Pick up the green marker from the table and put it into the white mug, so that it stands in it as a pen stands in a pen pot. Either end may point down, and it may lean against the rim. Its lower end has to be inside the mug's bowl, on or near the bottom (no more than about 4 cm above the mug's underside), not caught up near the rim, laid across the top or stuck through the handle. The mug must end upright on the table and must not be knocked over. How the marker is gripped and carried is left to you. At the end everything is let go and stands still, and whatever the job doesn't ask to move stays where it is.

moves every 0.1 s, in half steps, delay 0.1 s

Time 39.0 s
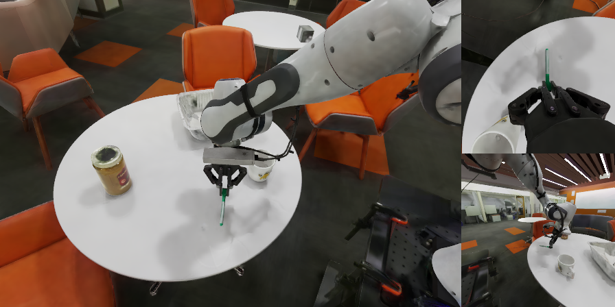C545 R505660365504595470401507509018e578526326

R570384539542532477490
R573394546542534477490
R575402551542534477490
R575408556542534477490
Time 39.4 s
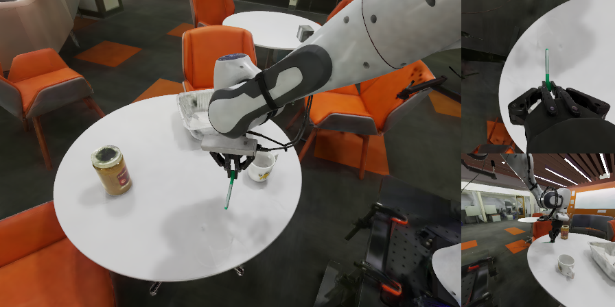C545 R510647370510599486404513524018e581516317

R574416557543534480490
R573422559543534480490
R573430559543534480490
R572436561543534480490
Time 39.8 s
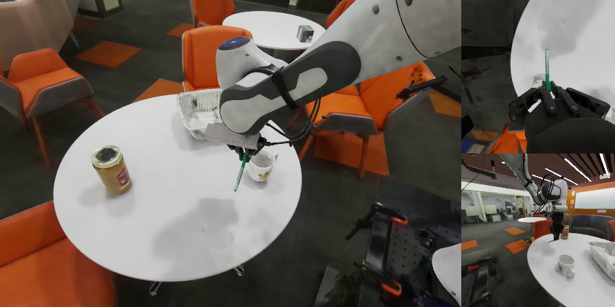C545 R520636381521598507412516544018e584510310

R570442560543534480490
R570446560543534480490
R568454559541534479490
R565462557539532478490
